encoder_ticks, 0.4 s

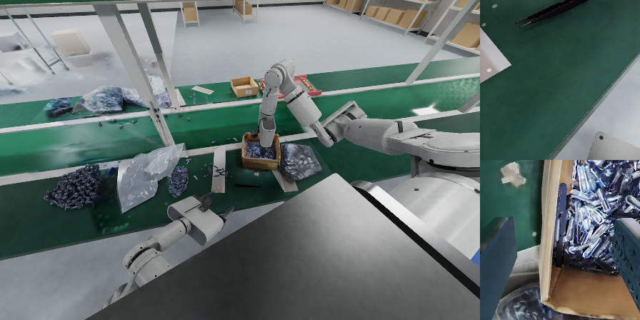R joints -39 64 68 -89 43 127 -36, 452 -367 139, 1 0 -100, 87 -50 0, 44. L joints -87 -104 160 -109 9 65 0, 330 -96 93, 34 -75 -57, -91 -41 0, 94. Torso joints 196. Base. Head -28 52. Camera 54 -29 689, 55 -31 -78, -49 -87 0
1603,2781,2821,1037,2538,3491,1642,44,1054,867,3865,810,2148,2792,2045,94,196,0,0,2048,1724,2635

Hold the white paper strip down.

1603,2781,2821,1037,2538,3491,1642,44,1054,867,3865,810,2148,2792,2045,94,196,20,5,2057,1724,2635
